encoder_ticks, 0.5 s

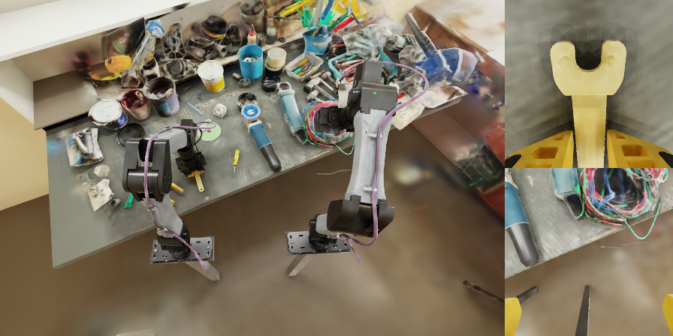R joints -13 77 97 -84 -7 -11, 269 -277 308, 44 1 -90, -1 -100 -2, 93. L joints -5 104 60 -46 1 -24, 295 199 15, -2 -1 -100, 31 -95 1, 18. Camera -197 -13 925, 48 -1 -88, -6 -100 -2
1897,2924,3148,1091,1973,1921,93,1986,3230,2726,1519,2055,1777,18

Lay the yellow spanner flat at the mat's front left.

1897,2924,3148,1091,1973,1921,93,1989,3224,2732,1516,2046,1763,0
